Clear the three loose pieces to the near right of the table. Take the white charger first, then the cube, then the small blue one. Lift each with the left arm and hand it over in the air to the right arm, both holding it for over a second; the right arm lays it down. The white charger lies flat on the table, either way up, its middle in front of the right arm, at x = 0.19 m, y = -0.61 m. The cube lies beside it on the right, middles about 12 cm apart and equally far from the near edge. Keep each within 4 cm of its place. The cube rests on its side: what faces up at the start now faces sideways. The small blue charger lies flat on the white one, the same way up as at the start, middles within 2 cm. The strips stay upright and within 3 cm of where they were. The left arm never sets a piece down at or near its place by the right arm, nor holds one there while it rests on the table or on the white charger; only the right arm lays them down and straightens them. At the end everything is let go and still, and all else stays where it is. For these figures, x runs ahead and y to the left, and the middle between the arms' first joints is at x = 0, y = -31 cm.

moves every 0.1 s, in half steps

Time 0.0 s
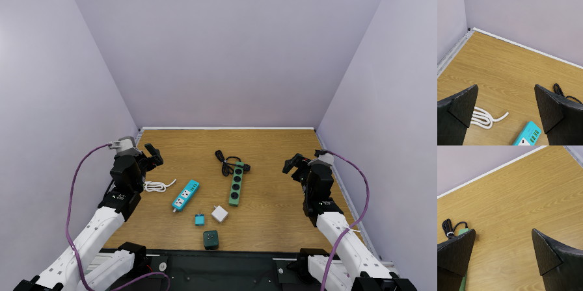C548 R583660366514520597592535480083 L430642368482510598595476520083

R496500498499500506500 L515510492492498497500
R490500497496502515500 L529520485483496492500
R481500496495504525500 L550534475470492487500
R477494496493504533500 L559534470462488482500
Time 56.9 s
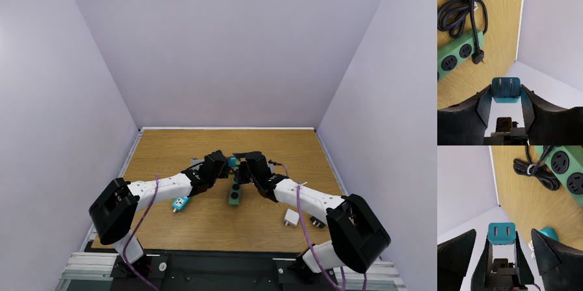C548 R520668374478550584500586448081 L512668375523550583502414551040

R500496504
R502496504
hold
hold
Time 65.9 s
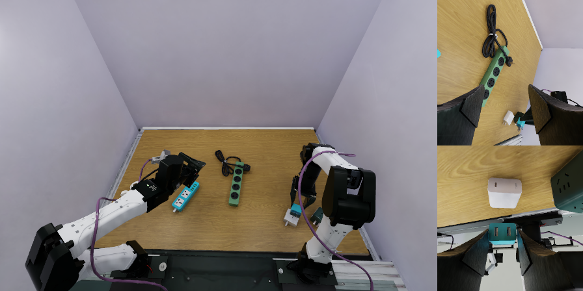C548 R582690330486595471590500457040 L482660361528546584550418529064

R503536506
R502540500
R502538498
R502536498
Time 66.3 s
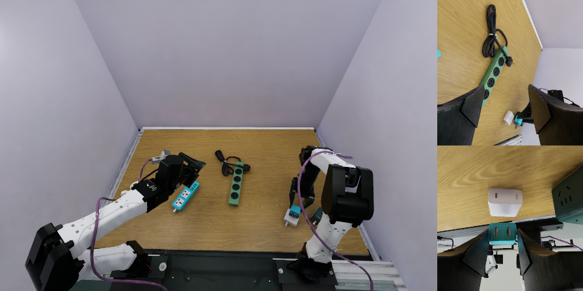C548 R582694331486595471590500457040 L482660361528546584550418529064

R502532498
R502526498
R502524498
R502524498
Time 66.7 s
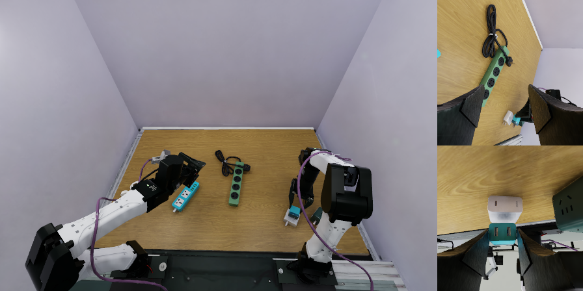C548 R583697331486595471590500456040 L482660361528546584550418529064

R502528496
R501524494
R499518494
R499512494
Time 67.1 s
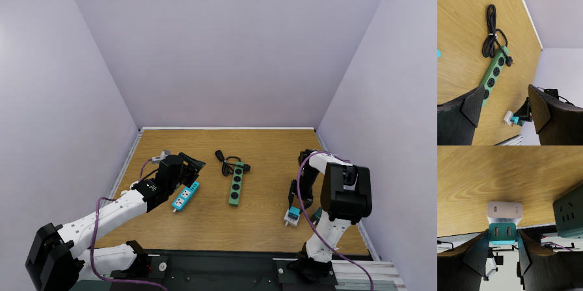C548 R583699331486595471590500456040 L482660361528546584550418529064

R499510494
R499508494
R499508492
R499506494
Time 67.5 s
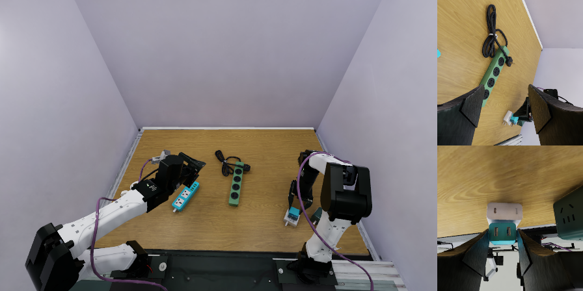C548 R583700331486595471590500456040 L482660361528546584550418529064

R500504496
hold
hold
hold
R500500500500500502525
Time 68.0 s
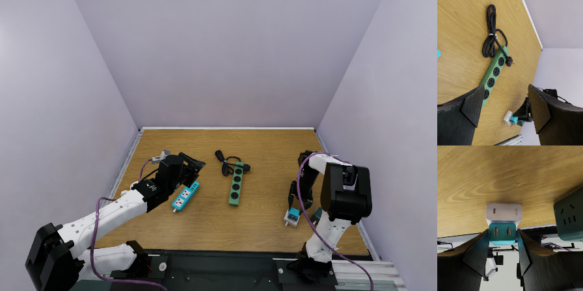C548 R583700330486595471590500456040 L482660361528546584550418529064

R500500500500500502525
R500500500500500502522
hold
hold
